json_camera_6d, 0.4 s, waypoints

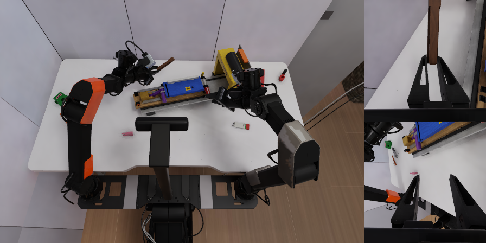R 107 -84 821, -69 -10 72, 66 34 67, 41. L -113 -236 994, 67 -31 67, 50 86 -10, 13. Camera 896, 2 -46 -89
{"right": {"position": [0.107, -0.084, 0.821], "rotation": [0.308, -0.937, 0.166, 0.657, 0.336, 0.674], "gripper": 0.041}, "left": {"position": [-0.113, -0.236, 0.994], "rotation": [0.549, -0.401, -0.733, 0.498, 0.861, -0.098], "gripper": 0.013}}

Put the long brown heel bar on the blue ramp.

{"right": {"position": [0.123, -0.077, 0.780], "rotation": [0.307, -0.775, 0.553, 0.419, 0.632, 0.653], "gripper": 0.040}, "left": {"position": [-0.022, -0.192, 0.915], "rotation": [0.373, -0.001, -0.928, 0.308, 0.943, 0.123], "gripper": 0.000}}
